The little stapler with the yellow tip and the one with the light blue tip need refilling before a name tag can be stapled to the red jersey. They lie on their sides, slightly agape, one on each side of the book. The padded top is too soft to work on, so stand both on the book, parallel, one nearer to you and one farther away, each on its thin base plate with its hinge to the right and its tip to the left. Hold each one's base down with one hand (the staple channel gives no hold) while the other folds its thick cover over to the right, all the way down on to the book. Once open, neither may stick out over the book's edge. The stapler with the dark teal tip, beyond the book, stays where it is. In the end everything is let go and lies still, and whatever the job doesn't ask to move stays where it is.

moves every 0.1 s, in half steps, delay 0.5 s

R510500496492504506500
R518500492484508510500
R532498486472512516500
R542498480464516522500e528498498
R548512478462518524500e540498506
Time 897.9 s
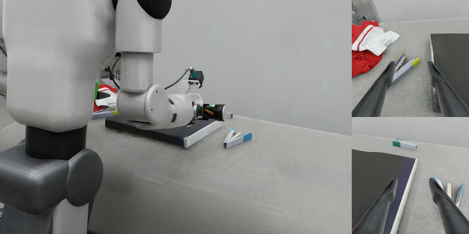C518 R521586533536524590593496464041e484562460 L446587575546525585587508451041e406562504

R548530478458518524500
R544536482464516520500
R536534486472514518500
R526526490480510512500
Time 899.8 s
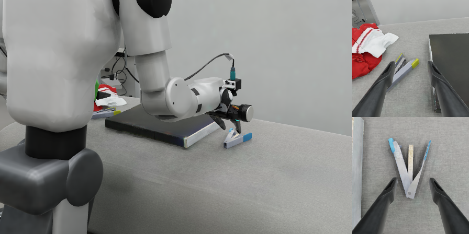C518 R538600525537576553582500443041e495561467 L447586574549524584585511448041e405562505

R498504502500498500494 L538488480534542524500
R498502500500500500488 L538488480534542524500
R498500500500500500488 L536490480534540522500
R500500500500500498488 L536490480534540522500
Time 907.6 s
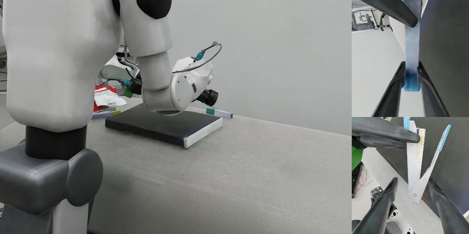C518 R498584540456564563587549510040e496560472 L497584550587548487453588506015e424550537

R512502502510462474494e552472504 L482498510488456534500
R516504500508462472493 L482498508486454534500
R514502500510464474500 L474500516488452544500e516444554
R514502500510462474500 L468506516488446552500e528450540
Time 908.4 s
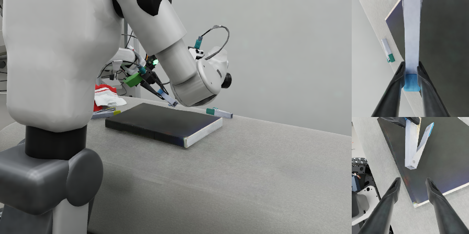C518 R505579536451570551582518554032e513551470 L492584553562577514430563467015e424547540

R512500500506480484500 L484508506492466528500
R508502500504486488500 L488516506492474522500
R508500500502490490500 L494522504494480516500e536478490
R504502500500494496500e508480510 L496524500496488510500e528480492
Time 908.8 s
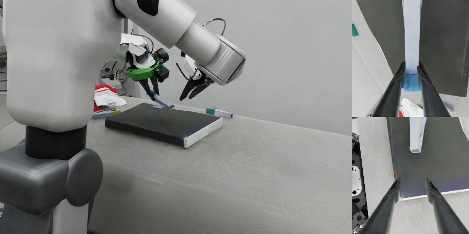C518 R507580536451575545569502573032e523542472 L486586557527594523430535438015e430542542

R504500500 L500520504
L502514500
hold
hold
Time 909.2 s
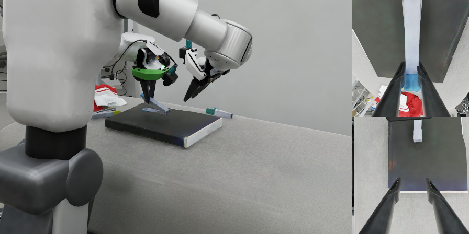C518 R508580536453578541558492581032e527535475 L482590558502598520441518421015e437540539

hold
hold
hold
hold
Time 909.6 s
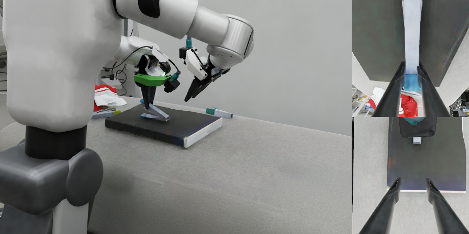C518 R509580536453578540557492582032e528533476 L482594558498598520444515419015e441538537

hold
L502500502500498500506
L502504502
L502504502
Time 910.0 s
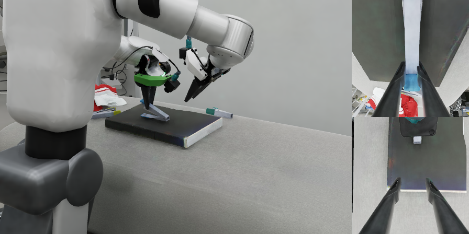C518 R509580536453579540557492582032e528533476 L482593558499598520444515419015e441538537

hold
L502504500
L500506500
hold
L500504500
L500506500e508490500
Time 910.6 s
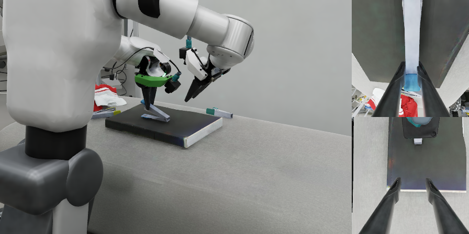C518 R509580536453579540557492582032e528533476 L482594559498598520444515418015e442538536

L500504500e506490502
L498502504
L500506502
L500500500
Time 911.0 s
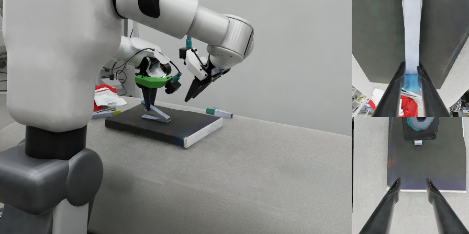C518 R509580536453579540557492582032e528533476 L482595559499598520444516419015e443538536

L500500500
hold
hold
hold
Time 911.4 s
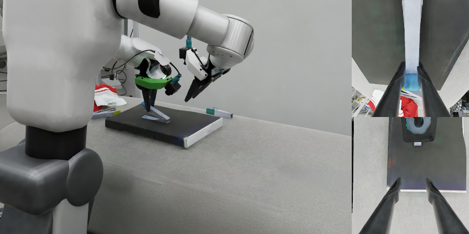C518 R509580536453579540557492582032e528533476 L482596559498598520444515419015e444537536

L500500500500500500519
L500500500500500500519
L500500500500500500511
hold
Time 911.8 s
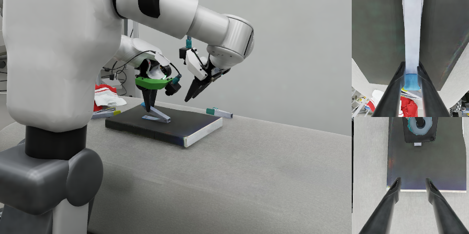C518 R509580536453579540557492582032e528533476 L482596559498598520444515419015e445537535

Re506480508 L490484506500500498500
Re508476510 L480468514498498496500
R494502508 L470470524490488478500
R484504516 L466478526484482462500e412486560
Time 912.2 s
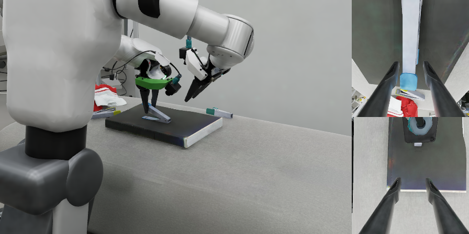C518 R509580536453579540557492582032e528532477 L482596559498598520444515419032e444537536

R472506528 L458488528482476456500e404490548
R464506534 L458490530482476454500
R452508544 L470506518480476452494
R446510550e470498558 L484520510480476452494
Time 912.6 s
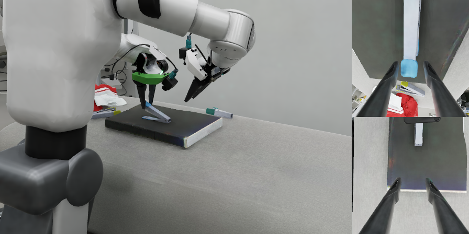C518 R509580536453579540556492582032e528531478 L480592560502598518446516418032e437536542

R444512552e464496562 L492526500478476452488
R448510552502498498500 L492530500478474452488
R452512546 L492530500480476454488
R460512540 L492528500480476456490
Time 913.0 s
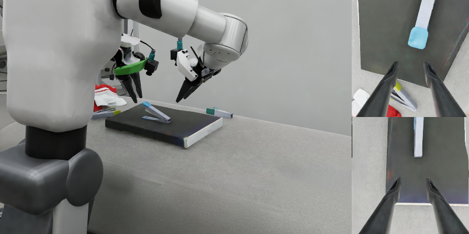C518 R502582542453579540557492582032e525533483 L473589566533594508466520408031e419536550

R468512530 L496524500484480462492
R474514524 L496522498486484470494
R484510520504498496500 L498514498490490478500
R490506516504498496500 L498510498492492486500
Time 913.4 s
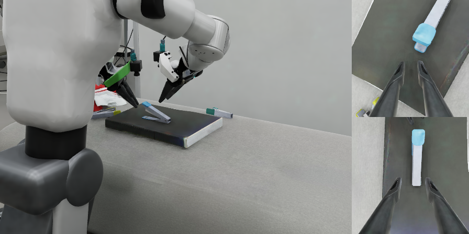C518 R490585551452578539556493582032e517535494 L472594566565576503489513401016e411541547

R500500510504498494500 L498506500496496492500
R506496506504498494500
R508496506504500496500
R508496508504500496500
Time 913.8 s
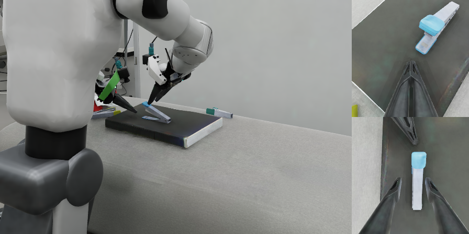C518 R483588557452578539556494582032e509537500 L471599566582557505504503400000e411547543

R508496508504500496500
R508494508504500496500
R506496506
R504498502
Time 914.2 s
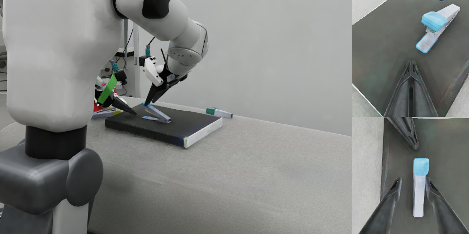C518 R481589557451578538556494583032e507538501 L471600567585553506507500400000e413548541

hold
hold
hold
hold
